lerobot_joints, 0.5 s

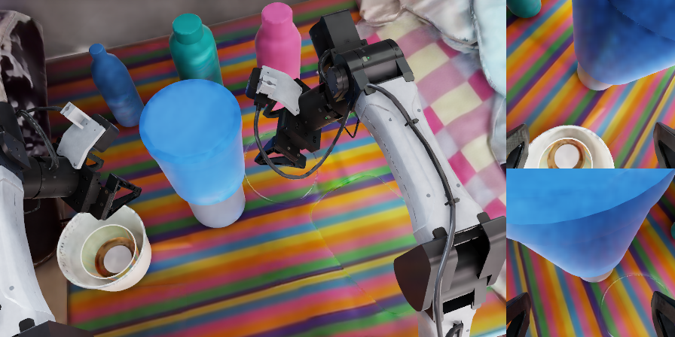R joints 20 121 130 -78 -43 -53, 393 35 267, 1 73 -69, 99 -11 -10, 93. L joints 26 91 94 -81 36 57, 321 278 260, 41 -45 -79, -60 -79 14, 95. Camera 1 0 880, 47 8 -88, 3 -100 -7
{"right_j1.pos": 20.3, "right_j2.pos": 121.3, "right_j3.pos": 130.2, "right_j4.pos": -78.2, "right_j5.pos": -42.7, "right_j6.pos": -53.2, "right_grip.pos": 95, "left_j1.pos": 26.1, "left_j2.pos": 90.6, "left_j3.pos": 94.0, "left_j4.pos": -81.2, "left_j5.pos": 35.8, "left_j6.pos": 56.8, "left_grip.pos": 97}

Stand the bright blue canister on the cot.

{"right_j1.pos": 21.1, "right_j2.pos": 121.8, "right_j3.pos": 129.9, "right_j4.pos": -76.2, "right_j5.pos": -44.8, "right_j6.pos": -57.7, "right_grip.pos": 94, "left_j1.pos": 24.9, "left_j2.pos": 94.3, "left_j3.pos": 94.5, "left_j4.pos": -81.0, "left_j5.pos": 46.8, "left_j6.pos": 73.7, "left_grip.pos": 97}
